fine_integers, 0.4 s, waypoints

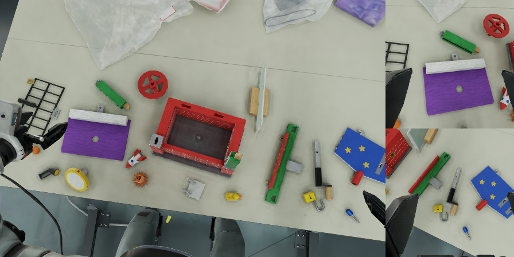R 240 -345 251, 61 31 -73, 45 -89 -1, 83. L 268 311 175, 74 -23 -64, -13 -97 20, 83. Camera 141 -16 837, 24 4 -97, 17 -98 0
23969,-34473,25122,-26919,-6367,-10666,8260,26790,31059,17518,26474,-613,11981,8260

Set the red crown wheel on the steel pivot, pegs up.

23972,-34475,25130,-26917,-6369,-10683,8260,36211,20749,9777,24752,-6617,9771,8260
